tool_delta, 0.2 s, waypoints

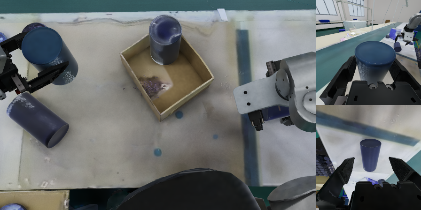R 231 623 156, 16 98 7, -22 -3 97, 81. L -173 515 213, 81 17 56, 58 -2 -82, 63. Camera 717, 0 97 23, 100 0 0

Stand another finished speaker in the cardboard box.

R500500500500500500501 L485531566495497498485
